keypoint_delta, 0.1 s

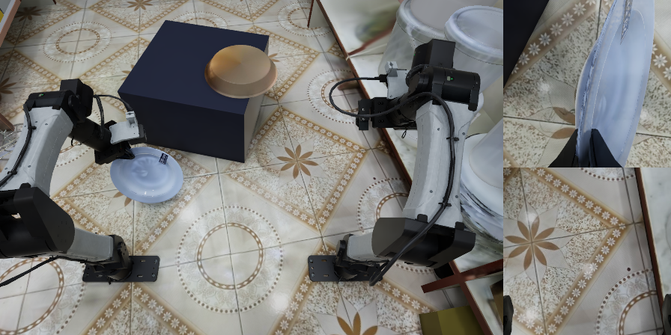R 313 519 457, -1 87 50, 100 0 1, 98. L -326 643 439, 34 92 19, 31 8 -95, 7. Camera 829, 1 85 53, 100 -1 0

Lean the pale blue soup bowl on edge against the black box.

R500500500500500500500500500 L490482499489496540500488526
